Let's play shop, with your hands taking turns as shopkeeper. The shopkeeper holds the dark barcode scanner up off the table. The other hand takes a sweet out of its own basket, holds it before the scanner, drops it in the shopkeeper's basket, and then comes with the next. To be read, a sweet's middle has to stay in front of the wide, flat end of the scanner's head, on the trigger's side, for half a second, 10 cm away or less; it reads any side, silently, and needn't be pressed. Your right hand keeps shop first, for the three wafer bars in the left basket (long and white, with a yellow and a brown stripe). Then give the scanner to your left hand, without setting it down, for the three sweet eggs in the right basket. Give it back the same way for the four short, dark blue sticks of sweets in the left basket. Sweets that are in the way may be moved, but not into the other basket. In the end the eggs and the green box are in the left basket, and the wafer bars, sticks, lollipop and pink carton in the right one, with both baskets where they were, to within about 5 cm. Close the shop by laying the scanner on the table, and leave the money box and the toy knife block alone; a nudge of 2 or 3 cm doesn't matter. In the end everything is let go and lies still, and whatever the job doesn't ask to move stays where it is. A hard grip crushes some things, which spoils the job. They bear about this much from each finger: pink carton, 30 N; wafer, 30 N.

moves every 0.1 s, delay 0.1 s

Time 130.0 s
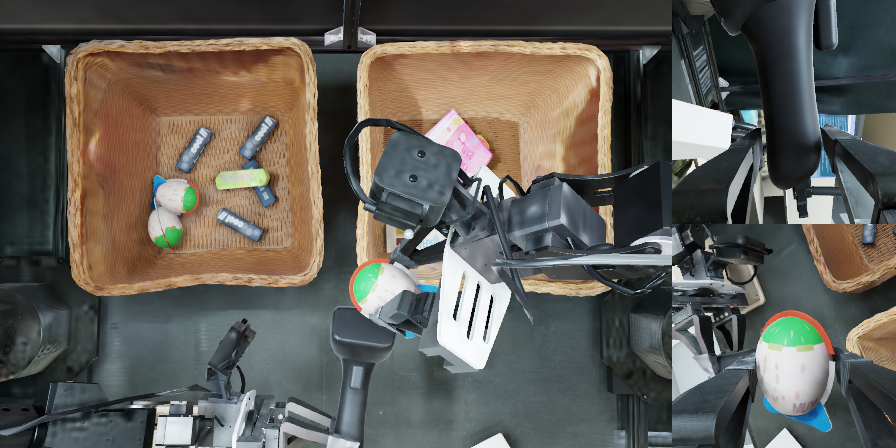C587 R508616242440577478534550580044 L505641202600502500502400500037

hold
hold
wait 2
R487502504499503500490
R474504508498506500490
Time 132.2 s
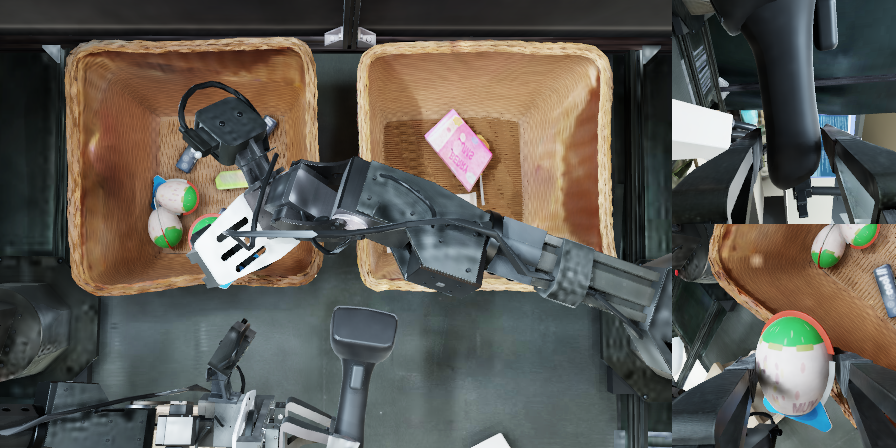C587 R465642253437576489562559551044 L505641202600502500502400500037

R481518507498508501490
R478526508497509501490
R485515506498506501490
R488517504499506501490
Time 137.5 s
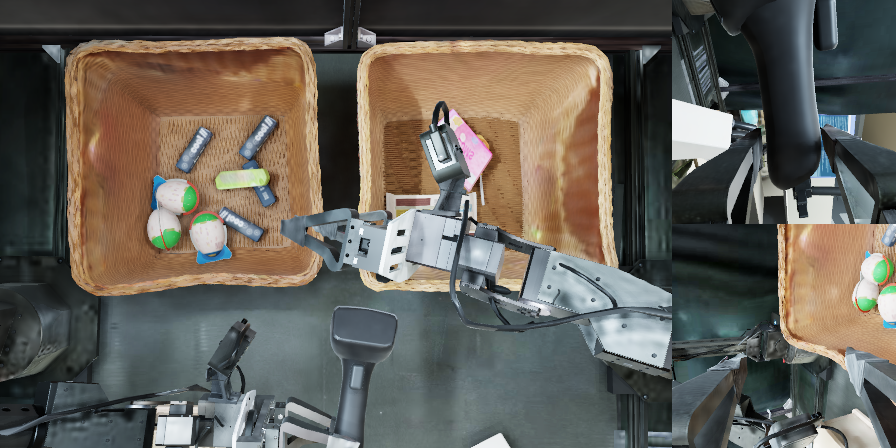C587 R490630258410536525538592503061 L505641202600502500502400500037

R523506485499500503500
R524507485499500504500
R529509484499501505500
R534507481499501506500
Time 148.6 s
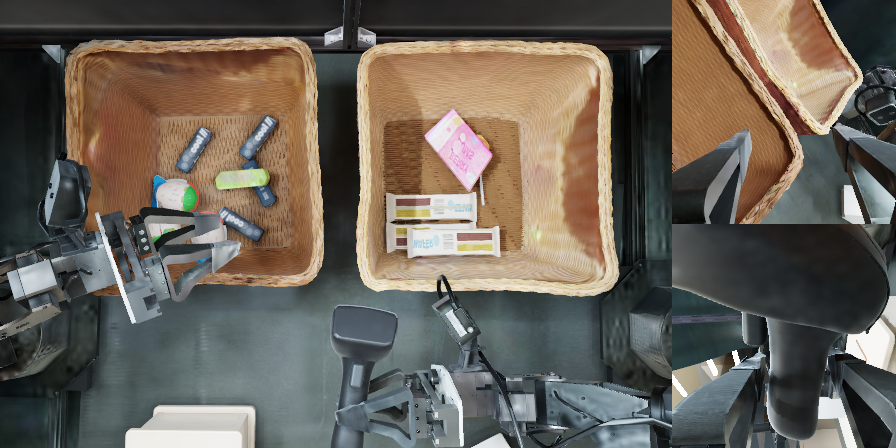C587 R498640210400502499502600499038 L471640258586537536551429451051

L501528534505498523500
L501528534504498523500
L501526534503499523500
L501526533503500523495
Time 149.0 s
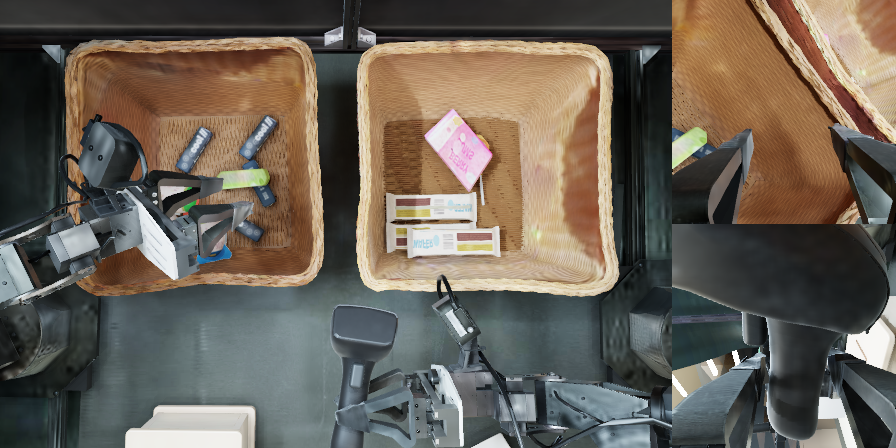C587 R498640210400502499502600499038 L471651270570559540570452448049

L500526534502500523495
L500527534502500523500
L500526534502501522500
L500517523501501514500
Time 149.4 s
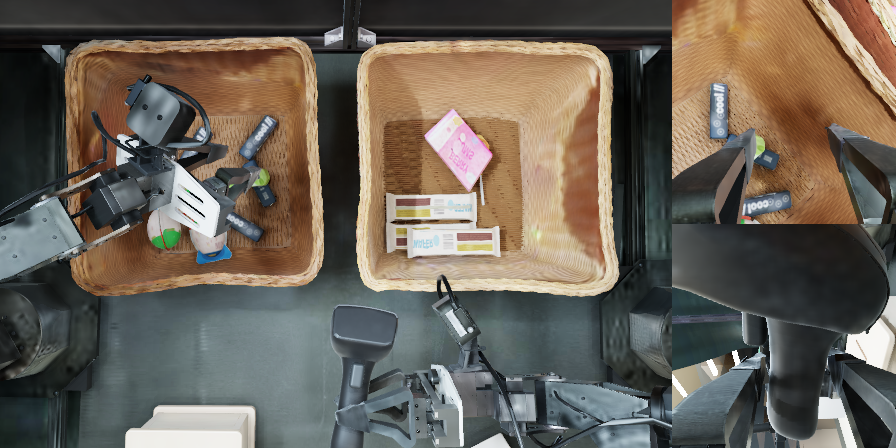C587 R498640210400502499502600499038 L471658280555573541579472446045

L500515521500500513500
L500515521500500513500
L500516520500501513500
L499510515500500508500
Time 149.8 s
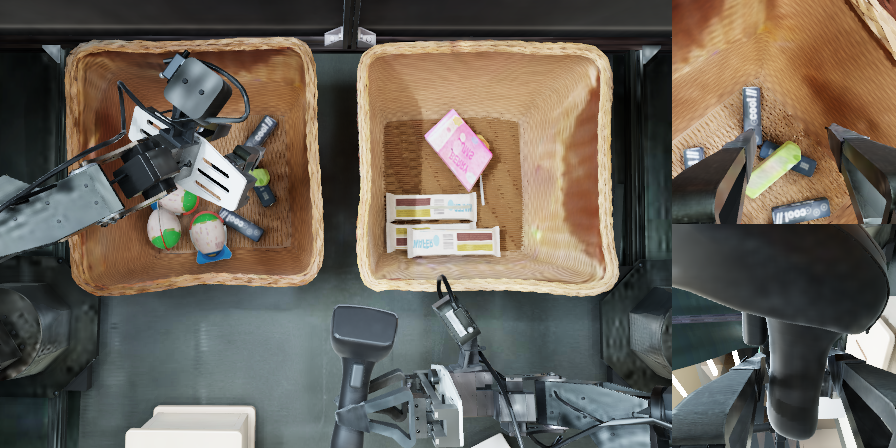C587 R498640210400502499502600499038 L471664287542581541582486444045

L500509512500500507500
L500507513500500507500
L500508512500500507500
L499507511500499506500
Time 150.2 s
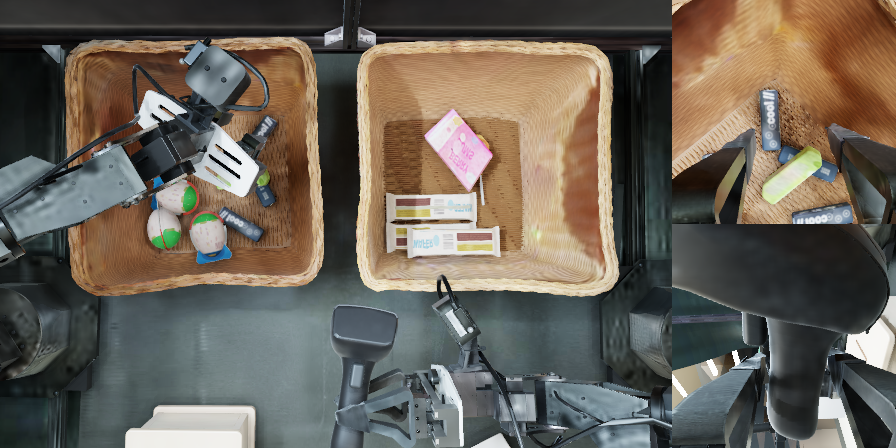C587 R498640210400502499502600499038 L470667291535584541582494442045

L500506510500499505500
L500504507500499503500
L500504507499499503495
L500505509500499503495
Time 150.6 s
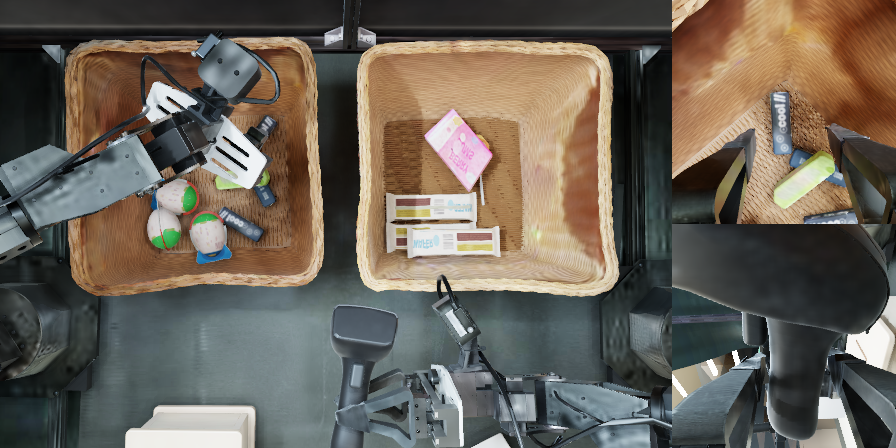C587 R498640210400502499502600499038 L470669293530586541582499442044

L500504508500499503500
L500502505
L500501503
L500500502
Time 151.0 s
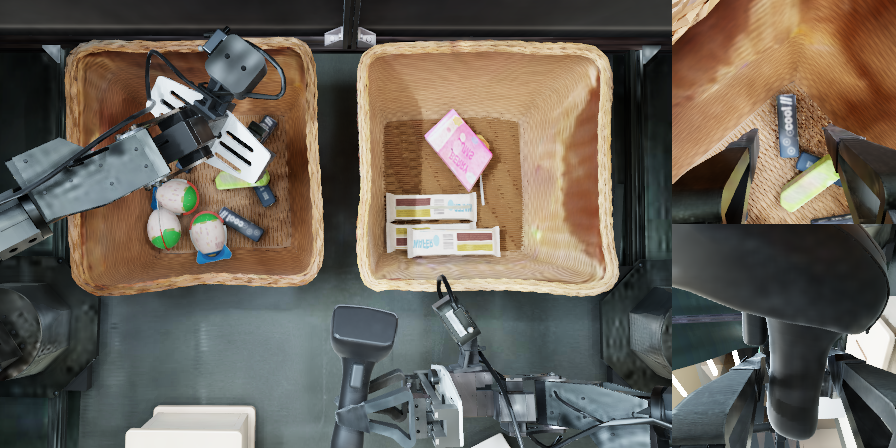C587 R498640210400502499502600499038 L470670295528587541581501442041

L500501502
L500500502
L500501502
hold
hold
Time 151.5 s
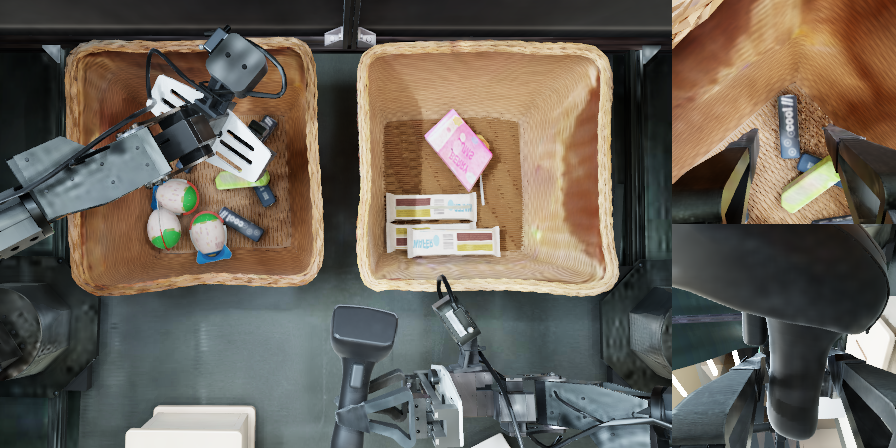C587 R498640210400502499502600499038 L470670295527587541582502442041

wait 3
L500512500
L500524499
L499537498
L497544496
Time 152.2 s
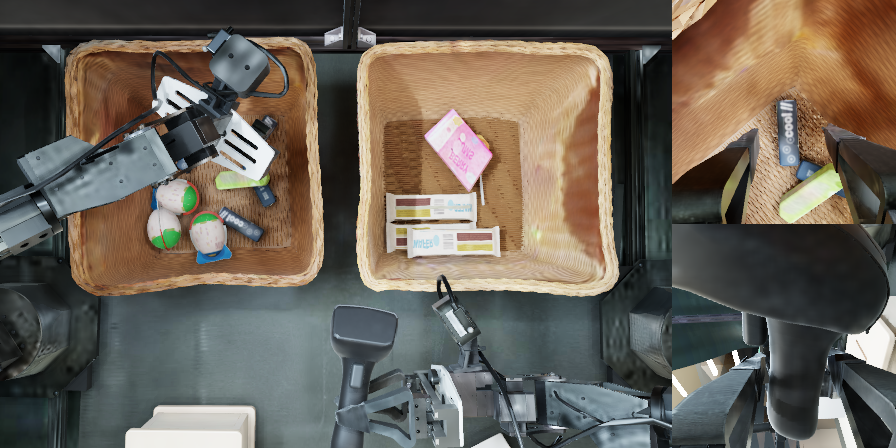C587 R498640210400502499502600499038 L471674296528586542582501443041

L496538496
L496538496
L496542497
L497538496
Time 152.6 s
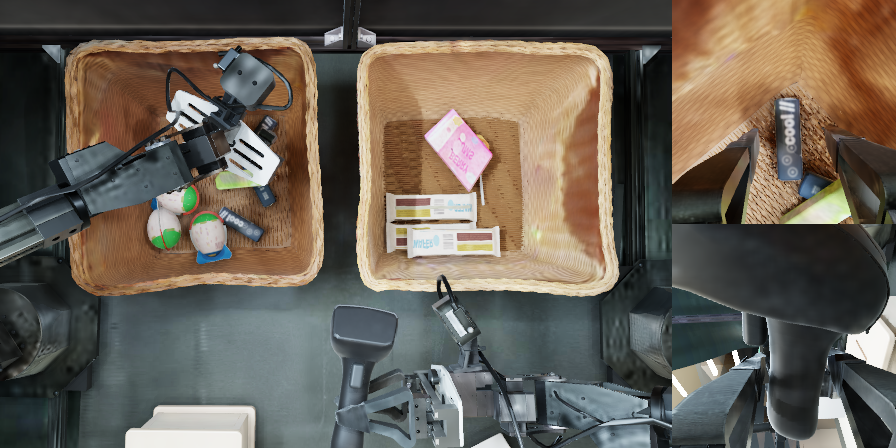C587 R498640210400502499502600499038 L471686296528586542582501443041

L496533496
L496530496
L495525496
L496517496
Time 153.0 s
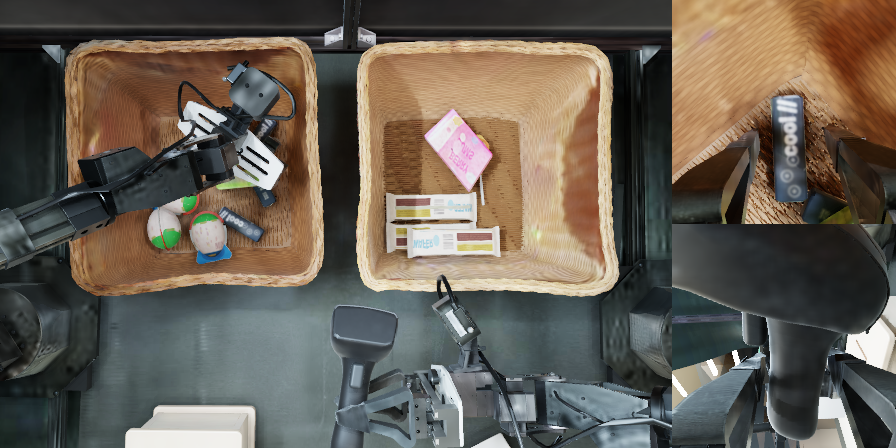C587 R498640210400502499502600499038 L471697296528586542582501443041

L495511496
L495507496
L494507495
L494507495
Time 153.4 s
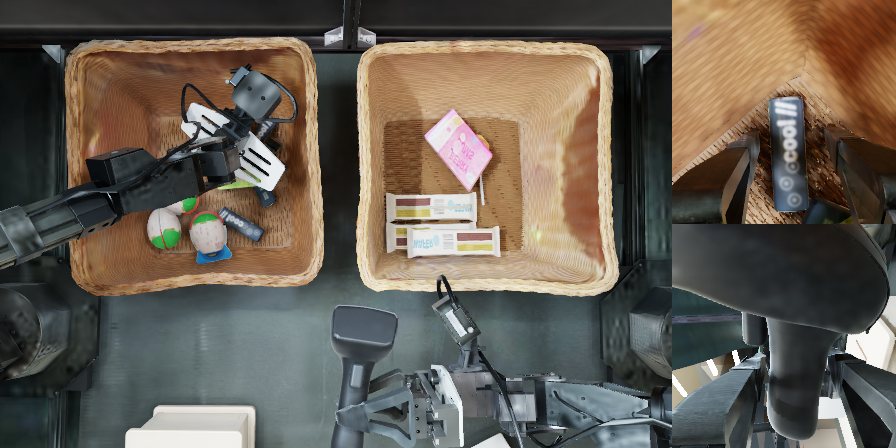C587 R498640210400502499502600499038 L472698296529586542582501443041

L494507495498501502460
L494507496498501502460
L493507496498500502475
L493506498499500502480
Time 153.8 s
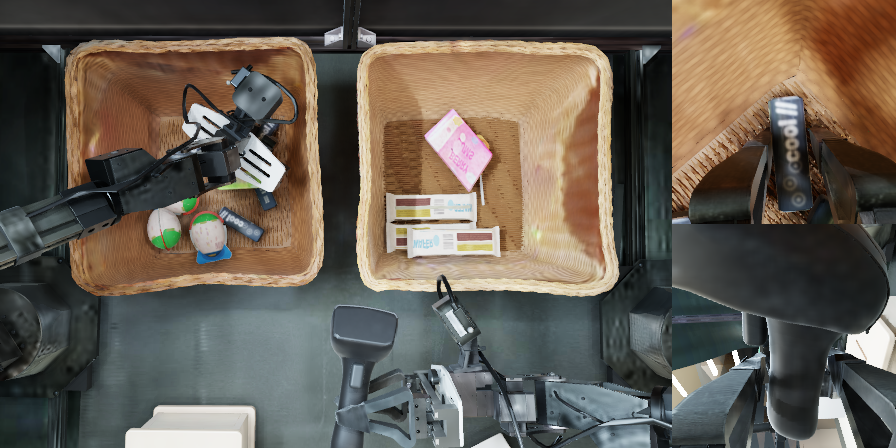C587 R498640210400502499502600499038 L472699296530586542581500442022

L493506498499500502480
L494506497499500502480
L494491496
L493477495
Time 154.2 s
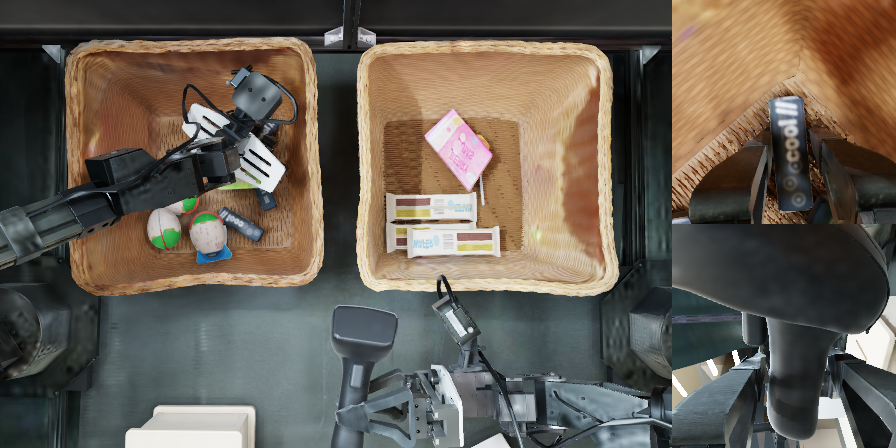C587 R498640210400502499502600499038 L472699295529586541581500442022

L497458490500501500490
L504441487501503496490
L510432479502505494490
L514429472503507492490
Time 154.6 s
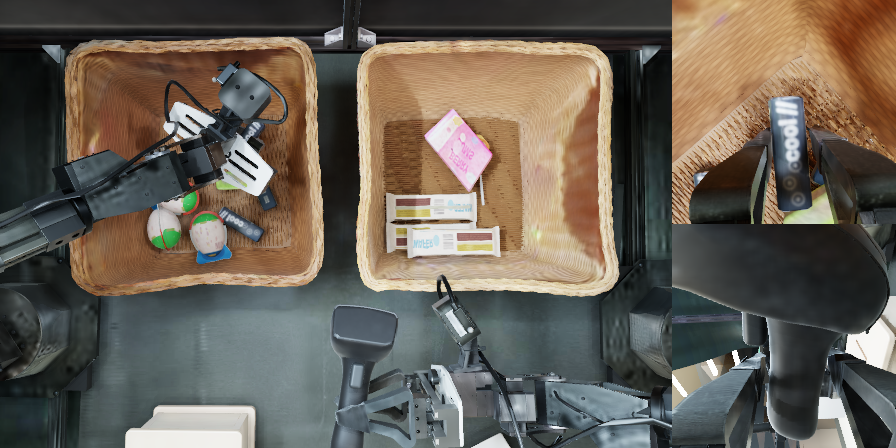C587 R498640210400502499502600499038 L468688292527588540581502441022

L516427469504508491490
L515427468503508491490
L516429468503509491490
L518430467503509491490
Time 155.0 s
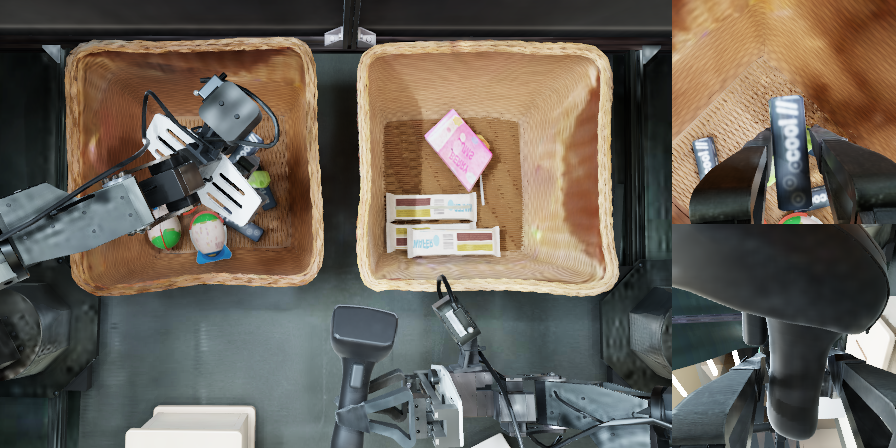C587 R498640210400502499502600499038 L471667282535585539576499435022

L525433466503509491490
L530437464503509492490
L539442462503509492490
L544445462503509492490
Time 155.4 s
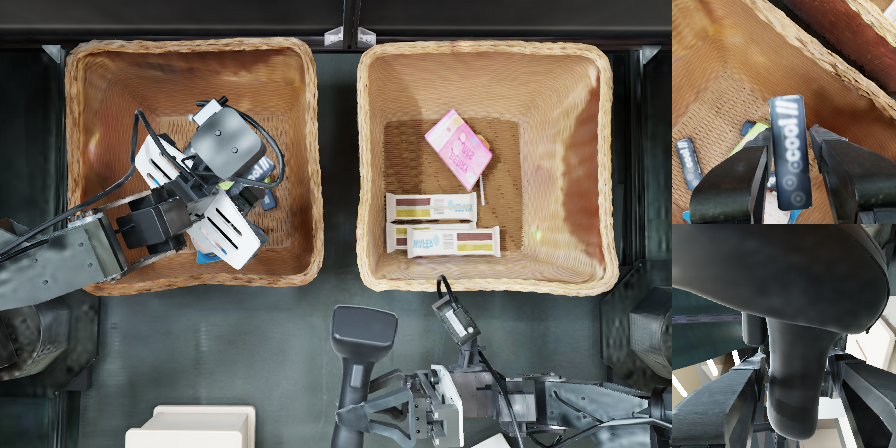C587 R498640210400502499502600499038 L478648271544582537570495429022

L546447462503509492490
L547451461503509492490
L547451461503509492490
L547451461503509492490
